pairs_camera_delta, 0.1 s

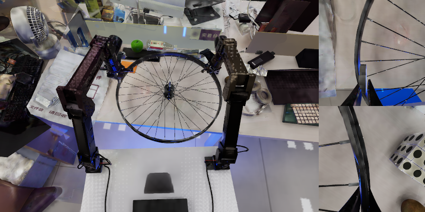R 287 -195 1029, -10 32 94, 85 -47 25, 10. L -205 -140 899, 1 37 93, 100 8 -5, 8. Camera 896, -1 -47 -88

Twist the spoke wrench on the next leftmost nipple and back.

R: position x=+0 y=+0 z=+0 rotation rx=-0.1 ry=+0.1 rz=-0.1 grip=-10 | L: position x=+0 y=-3 z=-3 rotation rx=+1.1 ry=+0.1 rz=-0.5 grip=-8
